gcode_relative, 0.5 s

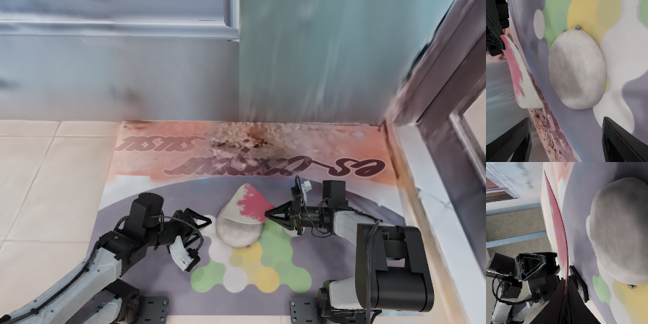R 234 -110 104, 18 95 -25, -15 -22 -96, 2. L 191 78 101, 35 -73 -58, -31 50 -81, 60. Camera -110 -25 861, 57 -1 -82, 0 -100 1

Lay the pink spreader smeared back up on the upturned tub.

T1 G91 G1 X-10.1 Y-2.1 Z-8.9 A-1.5 B0.6 C2.2 S0.0
T2 G91 G1 X-3.1 Y7.2 Z15.7 A0.7 B0.2 C1.5 S60.0
